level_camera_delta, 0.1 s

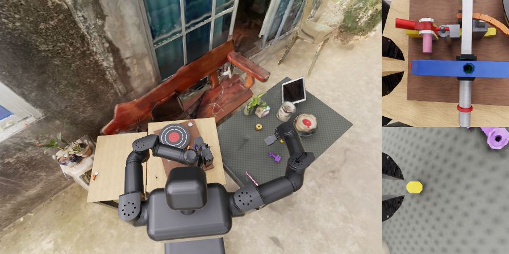R 639 1239 590, 43 88 18, -38 0 93, 22. L 60 1184 373, -1 100 0, 94 1 33, 16. Camera 1300, -2 87 49, 100 2 0

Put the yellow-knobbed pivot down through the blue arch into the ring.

R500500500500500500499 L501496499499501498499
